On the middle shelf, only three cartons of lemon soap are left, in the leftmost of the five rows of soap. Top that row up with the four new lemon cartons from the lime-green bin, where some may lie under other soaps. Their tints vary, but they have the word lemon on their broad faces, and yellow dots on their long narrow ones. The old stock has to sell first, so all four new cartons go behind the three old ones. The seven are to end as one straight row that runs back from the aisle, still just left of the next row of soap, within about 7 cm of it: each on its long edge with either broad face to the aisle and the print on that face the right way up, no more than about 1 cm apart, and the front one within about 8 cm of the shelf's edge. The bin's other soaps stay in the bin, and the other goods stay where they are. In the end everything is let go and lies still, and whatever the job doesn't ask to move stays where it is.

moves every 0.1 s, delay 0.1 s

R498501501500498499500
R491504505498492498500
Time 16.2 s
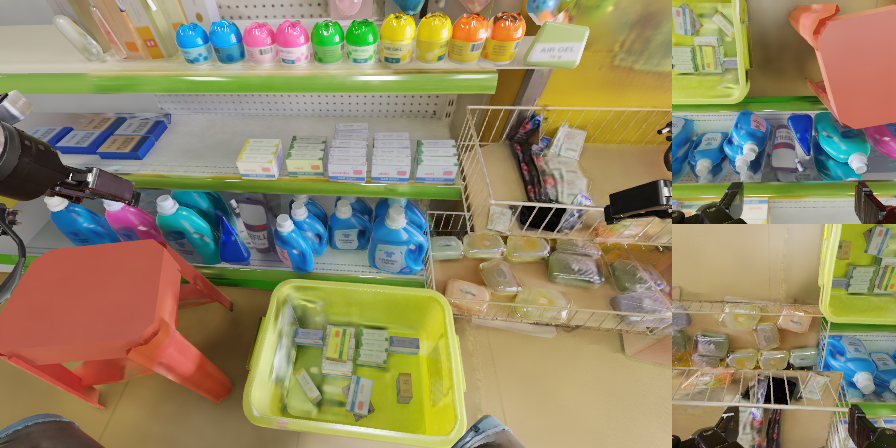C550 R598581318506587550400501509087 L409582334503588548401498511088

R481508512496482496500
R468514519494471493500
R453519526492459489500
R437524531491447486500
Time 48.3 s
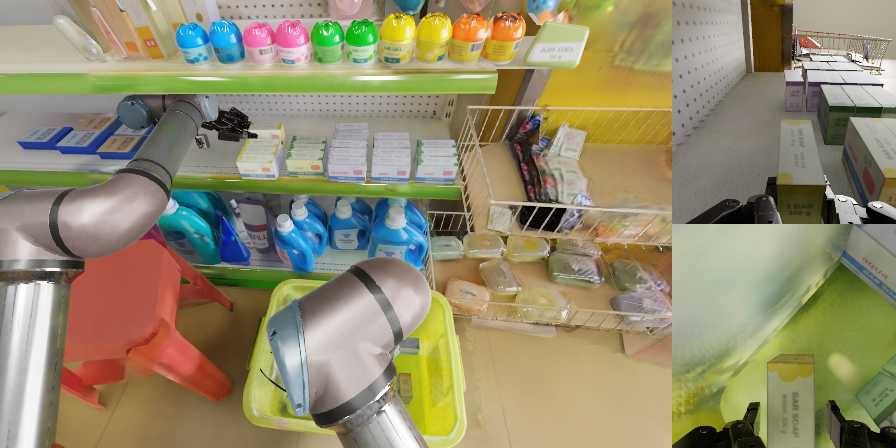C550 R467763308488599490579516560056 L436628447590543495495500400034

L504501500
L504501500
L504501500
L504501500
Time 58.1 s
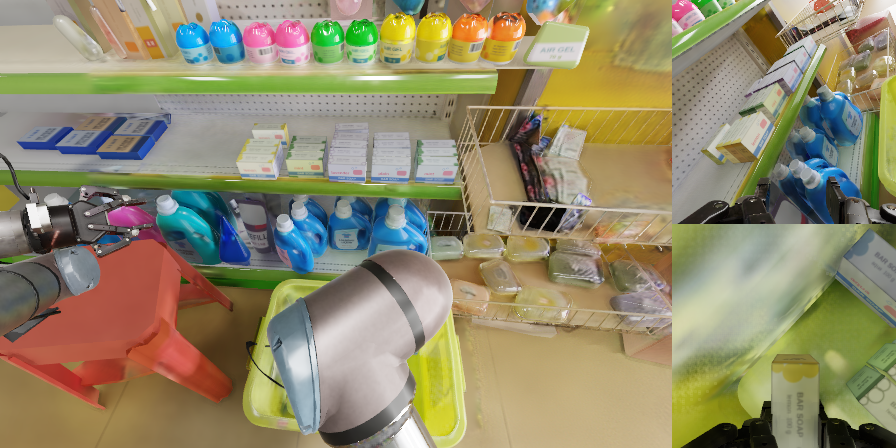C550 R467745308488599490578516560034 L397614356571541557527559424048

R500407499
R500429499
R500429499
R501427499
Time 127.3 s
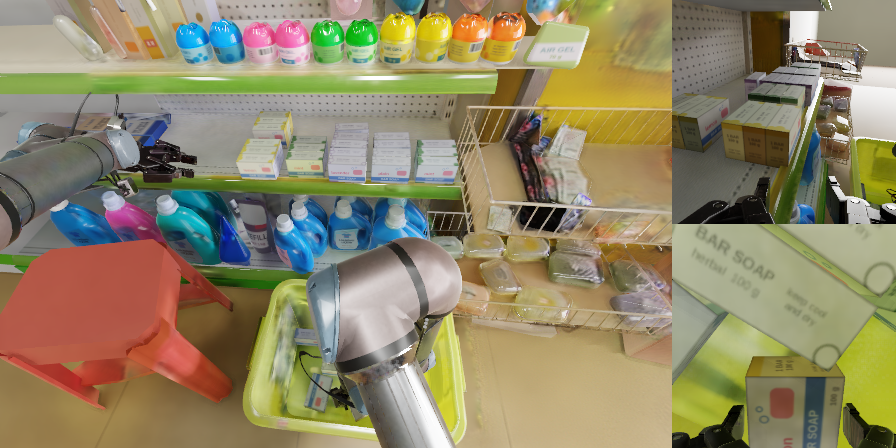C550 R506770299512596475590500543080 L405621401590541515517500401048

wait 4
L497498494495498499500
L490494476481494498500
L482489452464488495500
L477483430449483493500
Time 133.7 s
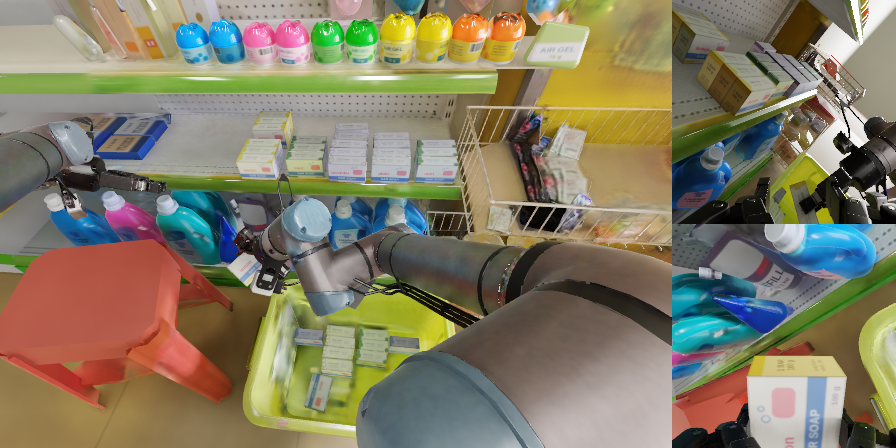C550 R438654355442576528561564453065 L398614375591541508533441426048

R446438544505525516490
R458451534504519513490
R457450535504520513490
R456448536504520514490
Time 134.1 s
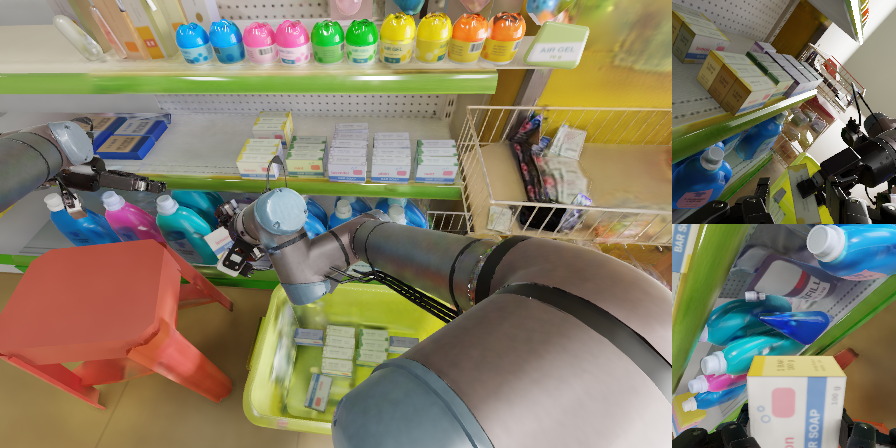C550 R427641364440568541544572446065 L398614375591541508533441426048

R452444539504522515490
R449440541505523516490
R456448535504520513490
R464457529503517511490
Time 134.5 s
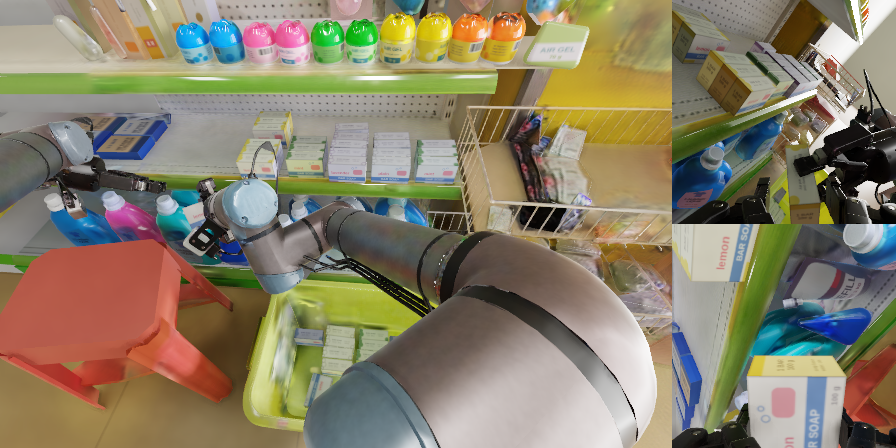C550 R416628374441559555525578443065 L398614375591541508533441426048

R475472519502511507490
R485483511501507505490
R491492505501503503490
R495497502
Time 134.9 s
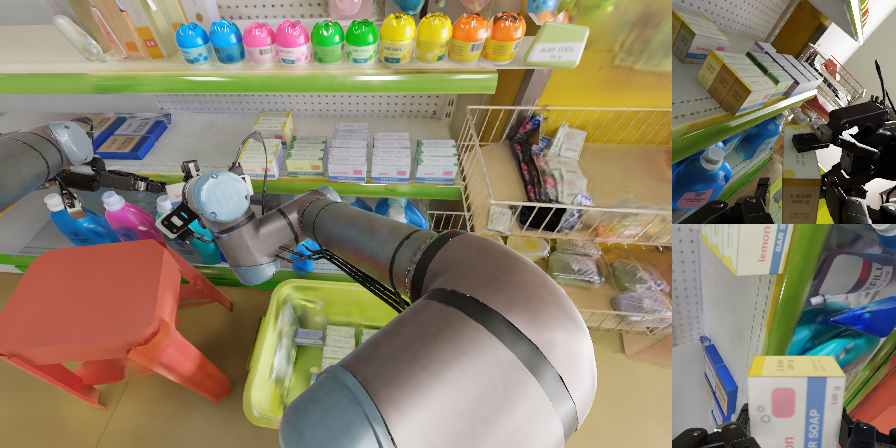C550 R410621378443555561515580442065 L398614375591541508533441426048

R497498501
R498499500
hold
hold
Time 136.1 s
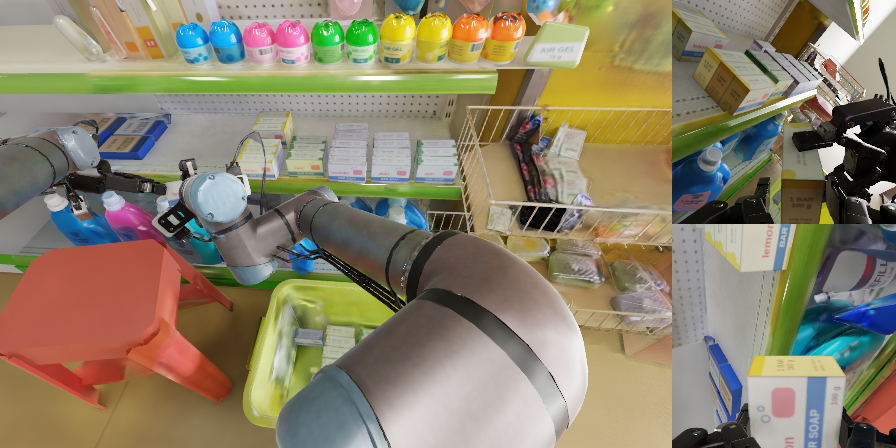C550 R410620379442554561514581442065 L402617375591540508533441426048

L510504499
L505502499
L503500500
hold
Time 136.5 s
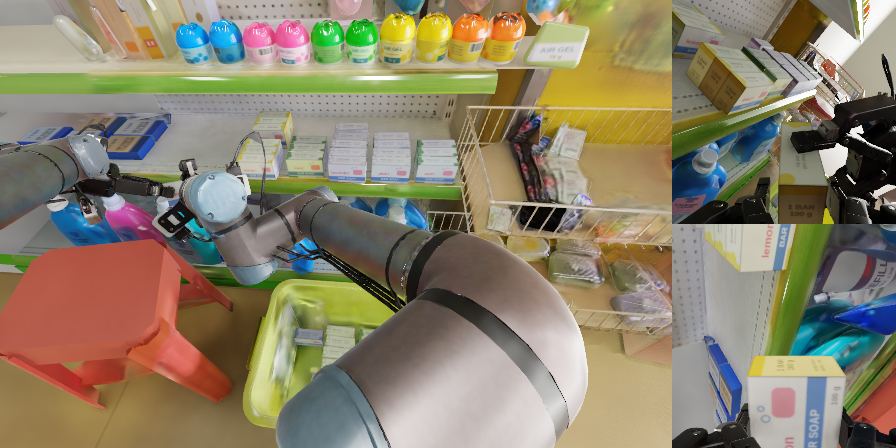C550 R410621379442554561514581442065 L404618375591540508532441426048

hold
hold
hold
hold
L499500500500500500460
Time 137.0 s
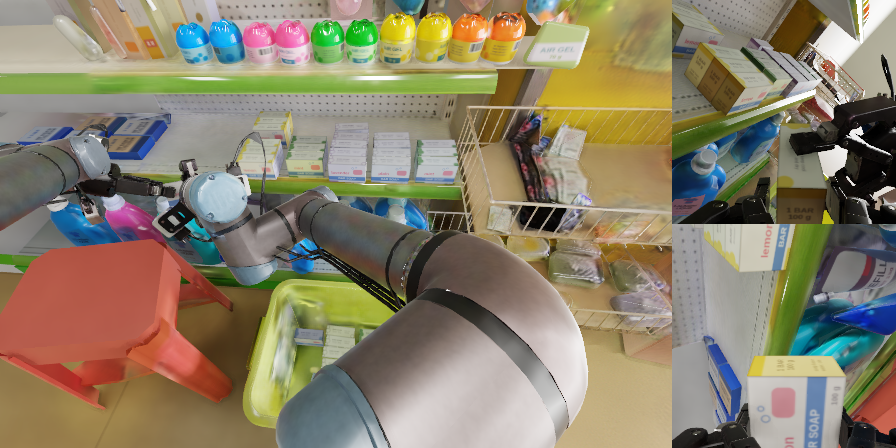C550 R410621379442554561514581442065 L404618375592539508532441426048

L499500500500500500460
L499500500500500500460
hold
L499501500500500500464
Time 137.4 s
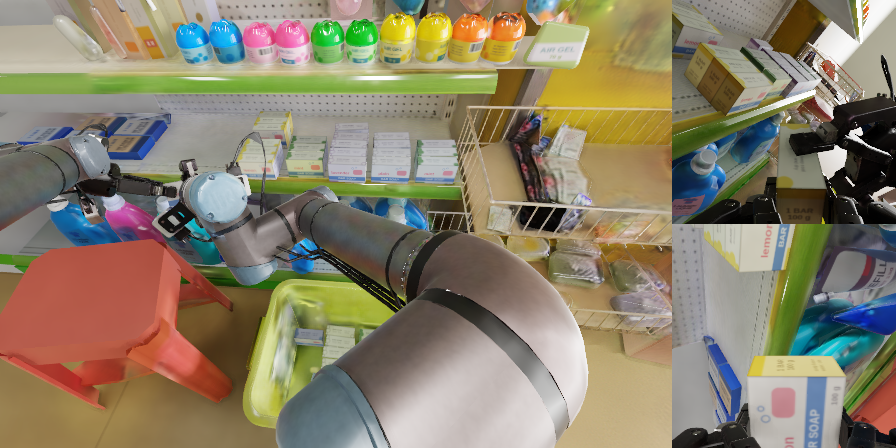C550 R410621379442554561514581442065 L404618375592539508532441426034

L499501500500500500466
L499501500500500500466
R500500500500501500522 L499501500500500500466
R500500500500501500522
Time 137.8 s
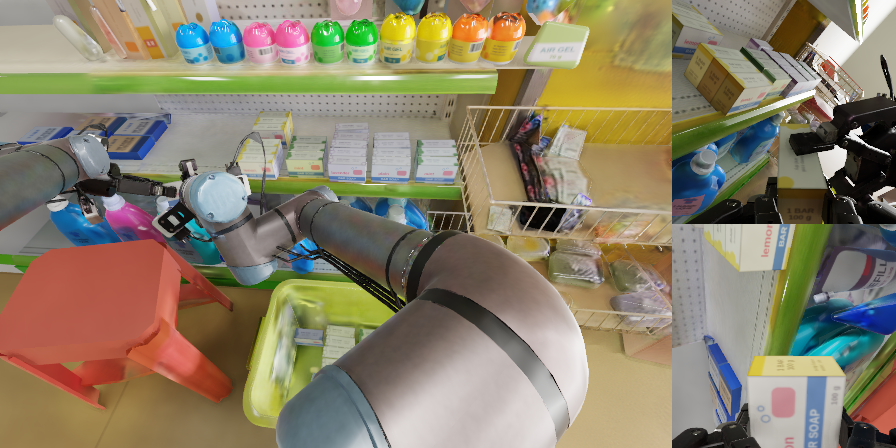C550 R410621378442554561514581442065 L404617375592539508532441426034

R500500501500501500522
R500500501500500500522
R500500501500500500522
R500500500500500500508
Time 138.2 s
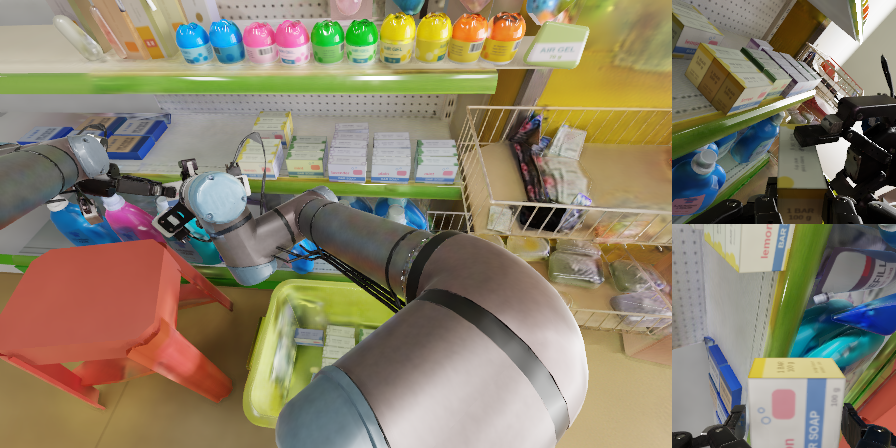C550 R410621379443554562514580442087 L404618375592539508532441426034

hold
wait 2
L500502508505501501490
L497505528518504504490
L494510552534509507490
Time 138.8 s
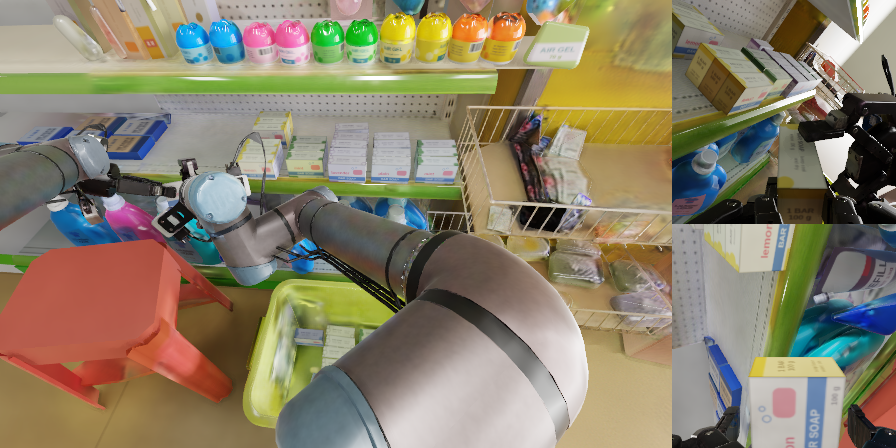C550 R410621379443554562514581442086 L404618376591540509532443425034

L491513574548512510490
L491514582553514512490
L493512572547513510490
L496508551534509508490
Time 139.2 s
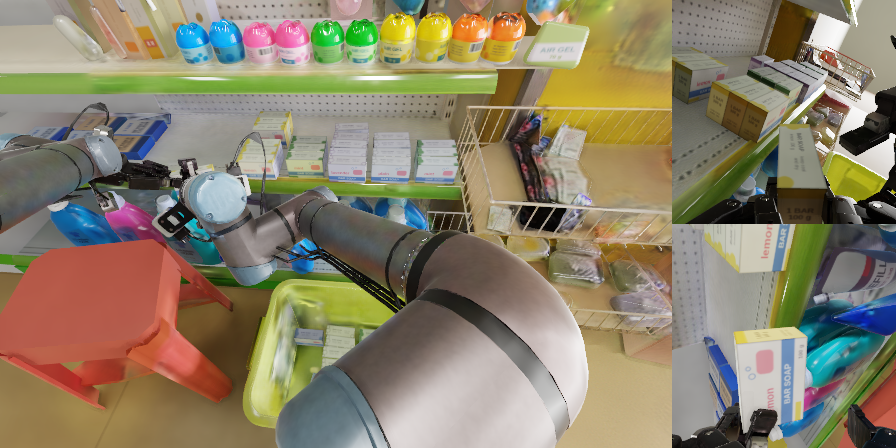C550 R410621379443554562514581442086 L402621393589542516527478406034

L498504531521506505490
L499502517511503502490
L500500508506501501490
L500500504
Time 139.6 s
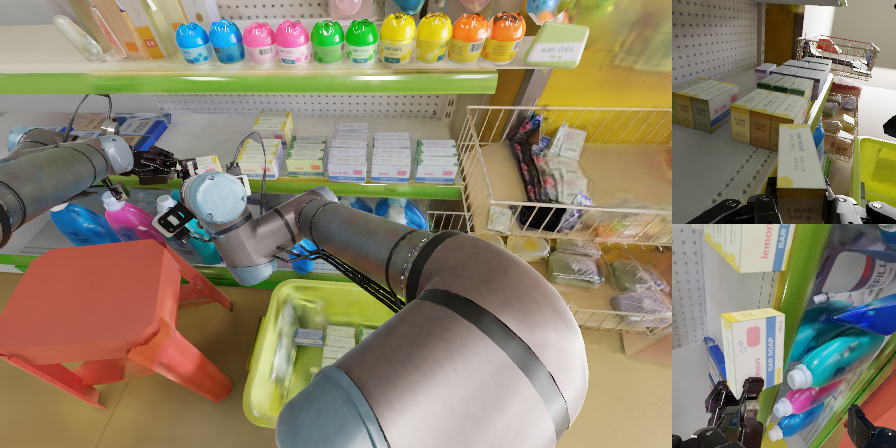C550 R410621379443554562514581442086 L401623400588543519523495403034

L500499502
hold
hold
hold
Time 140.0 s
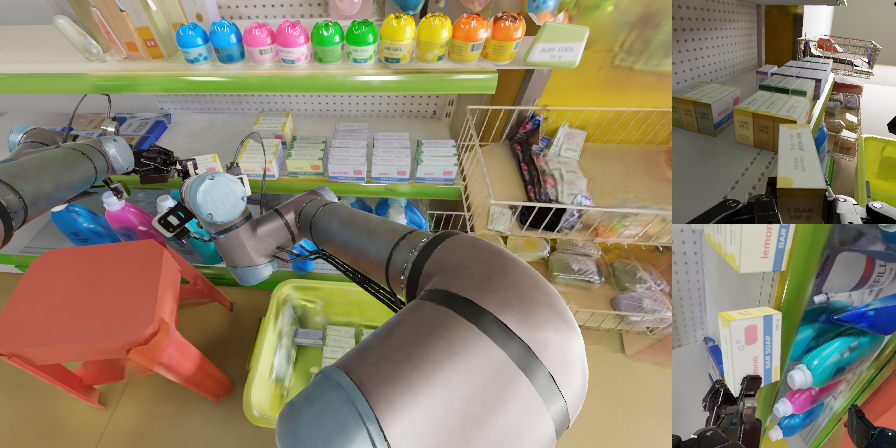C550 R410621379443554562514581442086 L401622401588543520523497403034

hold
L501500505
L502500520500502500490
L505500541500504499490
L509500562501506499490
L513503578502507499490
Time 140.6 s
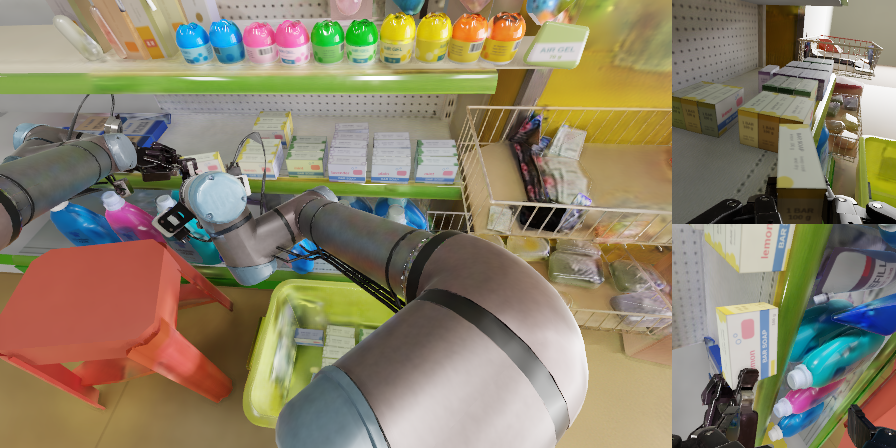C550 R410621379443554562514581442086 L402623409589542517521497402034

L518506585503508499490
L520509584503508499490
L521510574503507499490
L518509556502506499490
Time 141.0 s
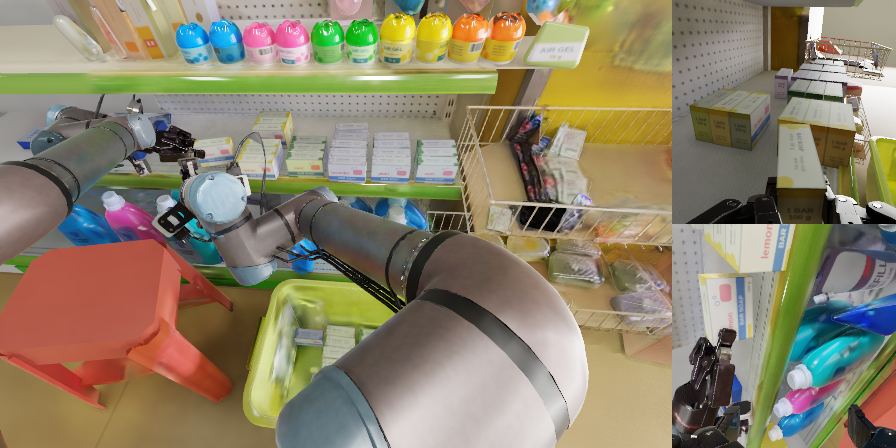C550 R410621379443554562514581442086 L406624427590541513515499401034

L513507537501504499490
L508504521
L504502511
L502501505
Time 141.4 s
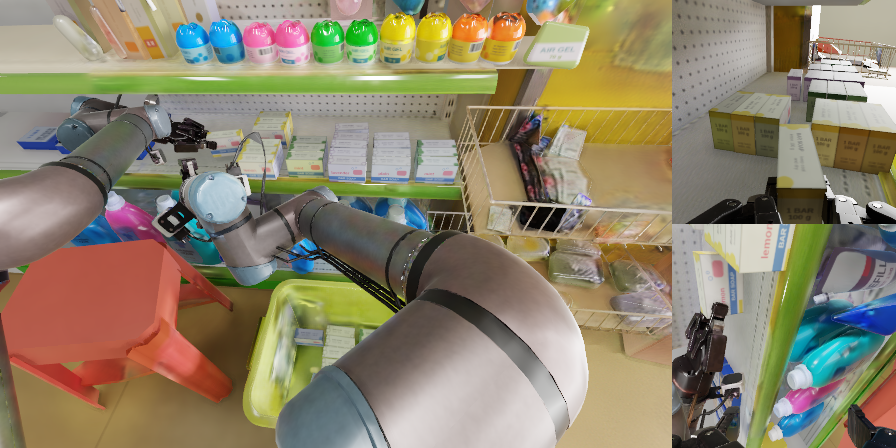C550 R410621379443554562514581442086 L409626436591540510512499401034

L500500502
hold
hold
hold
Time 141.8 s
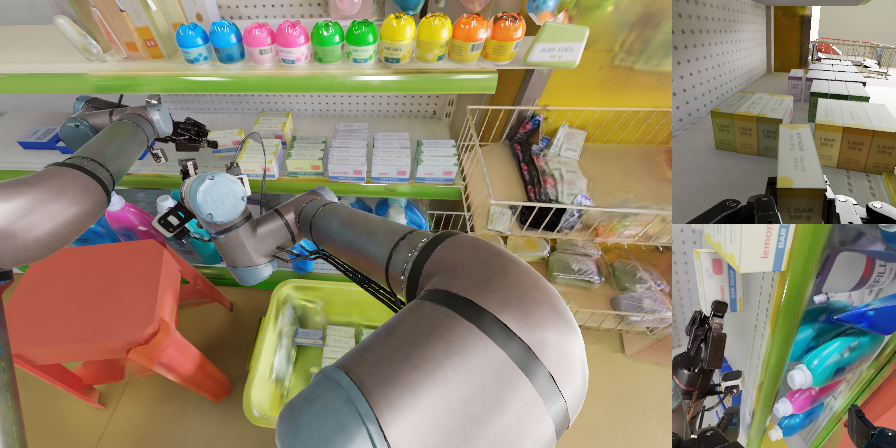C550 R410621379443554562514581442086 L409626436591540510511499401034

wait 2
R502500499 L502501500
R504500499 L504501500500502500490
R508500497 L509502501500503500490
R512499496 L513503501500505499490
R516499495 L516504502500507499490
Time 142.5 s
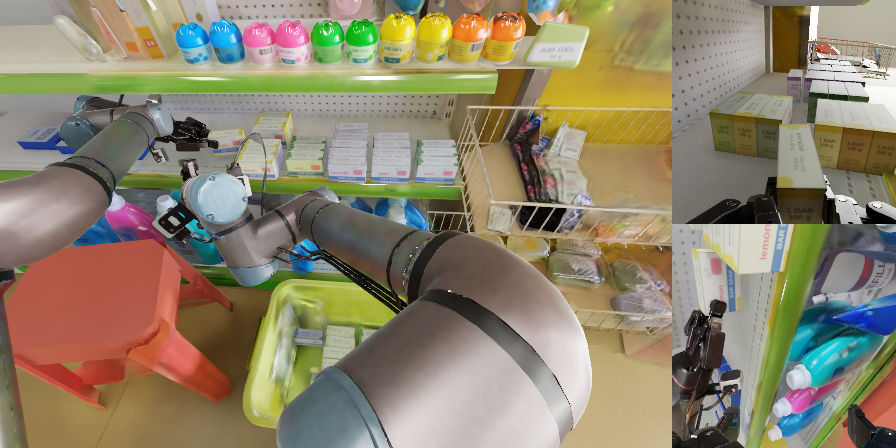C550 R411621378443554562514580442086 L410626436591540509510499400034

R518499494 L518504502500508499490
R520499494 L519503502500508499490
R521500494 L520503502500508500490
R522500493 L519502502500507500490
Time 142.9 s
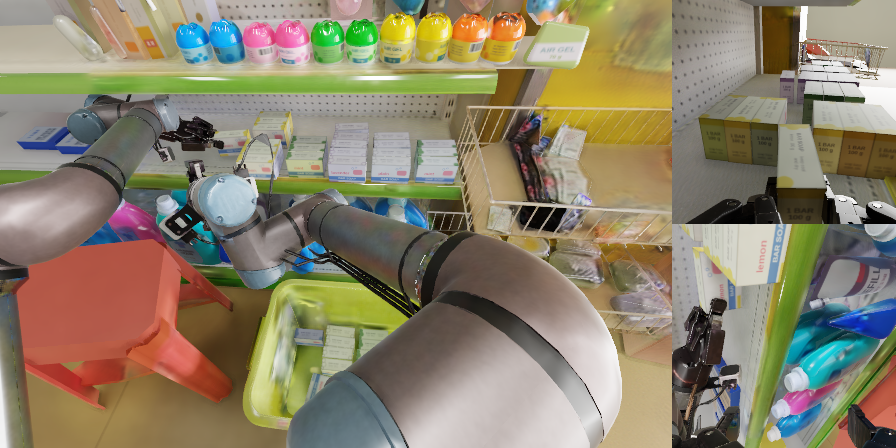C550 R415621377443554562514580442086 L414627437592539503503499400034

R522500493 L518502502500506500490
R522500493 L517501502500505500490
R522499493 L516501502500505500490
R521499493 L515501501500504500490
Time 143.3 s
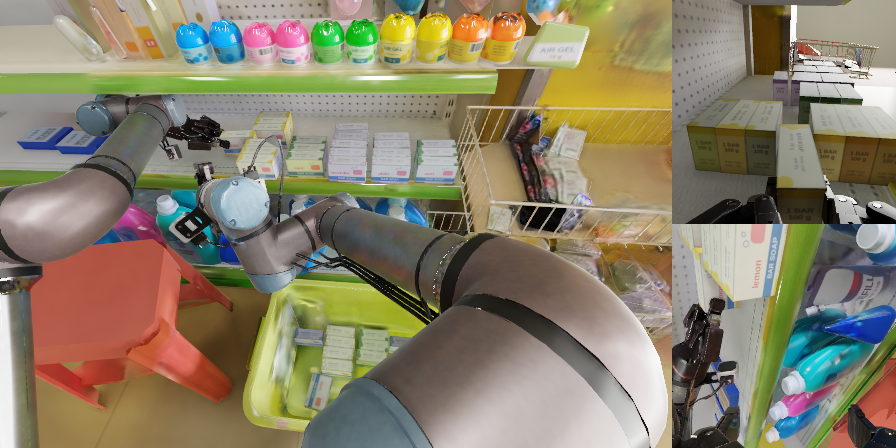C550 R420621375443554562514580442086 L418627437592539498499500400034

R521499494 L514501501500504500490
R520499494 L513501500
R519499494 L513501500
R517500495 L512501500500502500490
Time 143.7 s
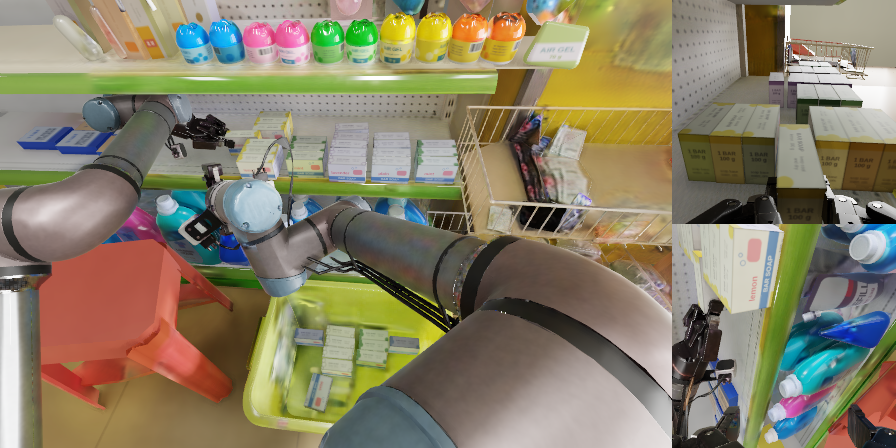C550 R426621373443554562514580442086 L422627438592539496495500400034

R516500495 L512501500
R515500495 L512501501500502500490
R514500496 L512501501
R514499496 L512501501500502500490
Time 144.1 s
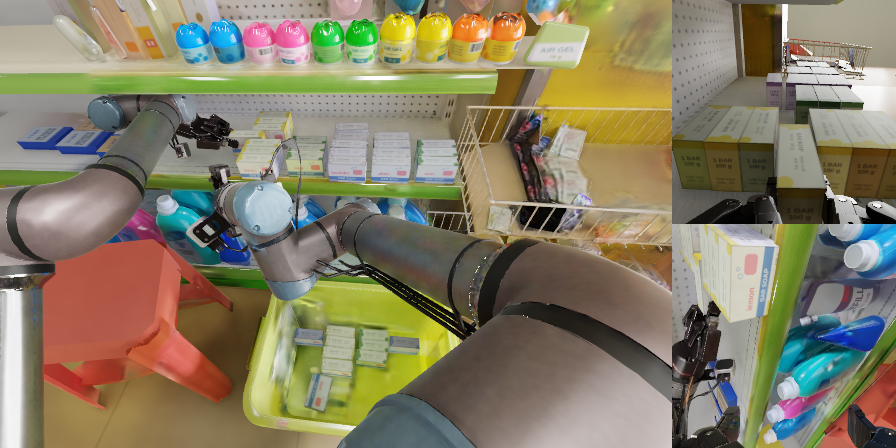C550 R429621372443554562514580442086 L424627438592539495494500400034

R513499496 L512501500
R513499496 L512501500500502500490
R512499496 L511501500
R509500497 L509501500
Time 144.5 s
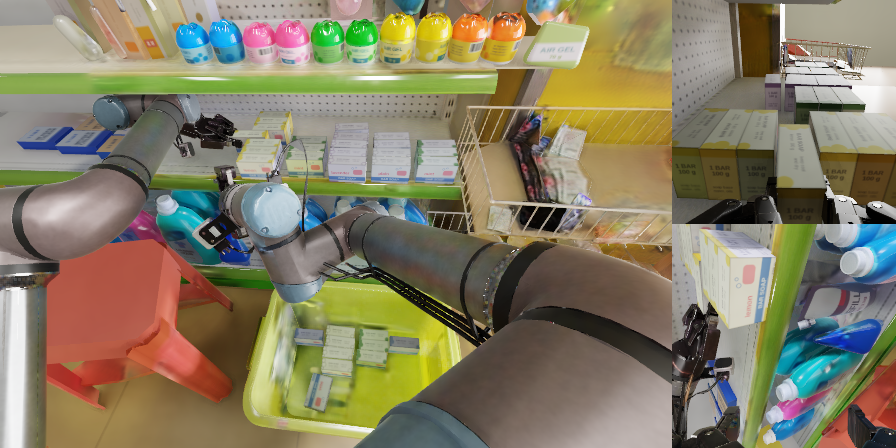C550 R432621371443554562514580442086 L427627438592539493493500400034

R508500498 L507501500
R508500498 L506501500500501500490
R507500498 L505501500
R507500498 L504501500
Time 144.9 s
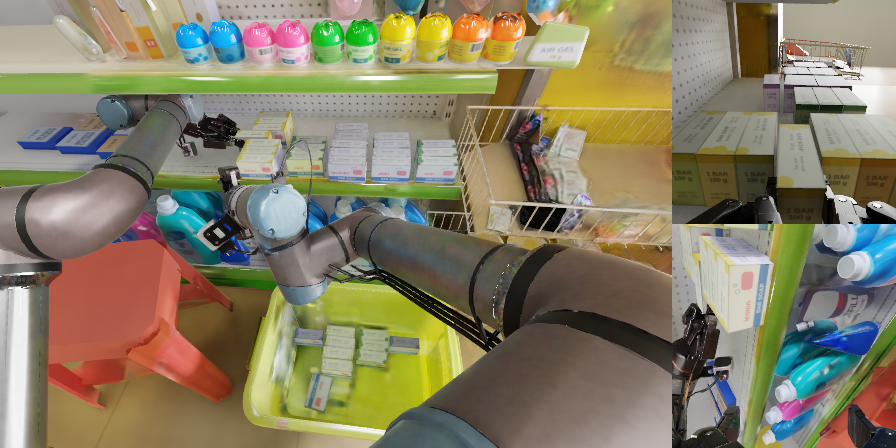C550 R434621370443554562514580442086 L429627438592539492492500400034

R507499498 L504501500
R507499498 L503500500
R506499499 L503501500
R506500499
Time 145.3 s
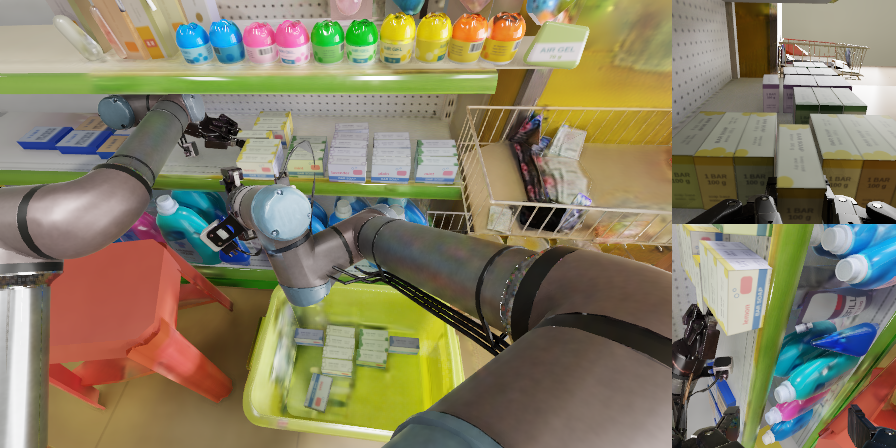C550 R435621370443554562514580442086 L429628438592539492492500400034

R505500499
R505500499
R505500499
R505499499
